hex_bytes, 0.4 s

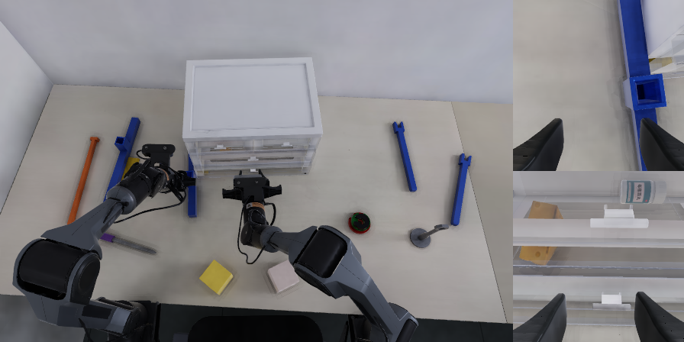R -17 883 390, -7 41 91, 100 1 7, 48. L -237 843 355, -1 92 38, 100 3 -4, 53. Camera 937, 0 91 41, 100 0 0

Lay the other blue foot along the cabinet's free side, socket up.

8227D47019127716DF6FD9505748517E67A588D71F
